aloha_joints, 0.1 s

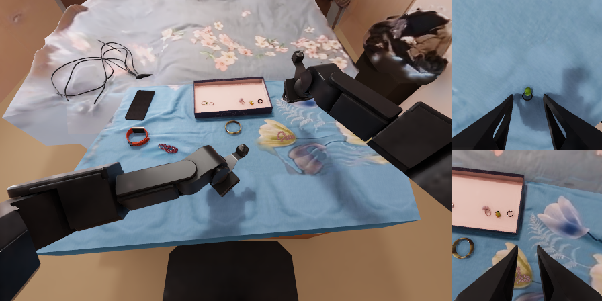R joints -47 28 55 -74 -52 -21 57, 703 -189 108, 52 12 -85, 23 -97 0, 32. L joints 33 -25 -77 103 40 23 -74, 427 34 17, 14 -18 -97, -76 -65 1, 52. Torso joints 69. Base. Camera 217 26 550, 51 0 -86, 1 -100 0
[0.574, -0.443, -1.340, 1.801, 0.690, 0.407, -1.291, 0.52, -0.821, 0.491, 0.959, -1.300, -0.902, -0.371, 1.001, 0.32, 0.069, 0.000, 0.000, 0.000]

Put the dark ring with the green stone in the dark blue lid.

[0.581, -0.445, -1.350, 1.798, 0.692, 0.409, -1.289, 0.53, -0.821, 0.491, 0.959, -1.300, -0.902, -0.371, 1.001, 0.33, 0.069, 0.000, 0.000, 0.000]
